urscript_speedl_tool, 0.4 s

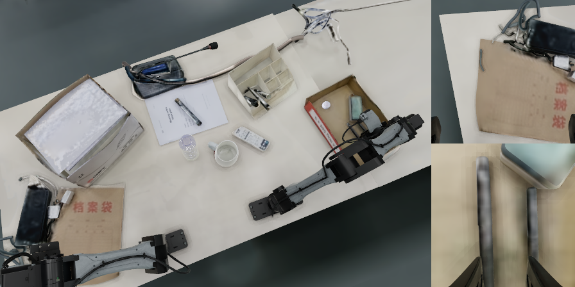R 587 1288 340, -9 97 24, 85 -6 53, 35. L -466 979 -122, -52 85 -9, -17 0 99, 98. Camera 1331, 0 97 23, 100 0 0

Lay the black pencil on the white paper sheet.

speedl(in_tool([-0.002, -0.001, 0.006, -0.01, 0.01, 0.00]), a=5) # right
rq_move(167) # right
speedl(in_tool([0.000, 0.000, 0.000, 0.00, 0.00, 0.00]), a=5) # left
rq_move(1) # left
